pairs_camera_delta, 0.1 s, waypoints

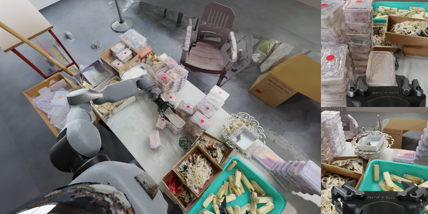R 353 449 694, 41 -40 82, 85 49 -20, 102. L 82 71 979, 61 71 36, -63 70 -32, 66. Camera 1067, 0 -42 -91

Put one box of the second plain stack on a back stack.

L: position x=-10 y=-7 z=-2 rotation rx=-0.2 ry=-0.1 rz=+0.0 grip=-14
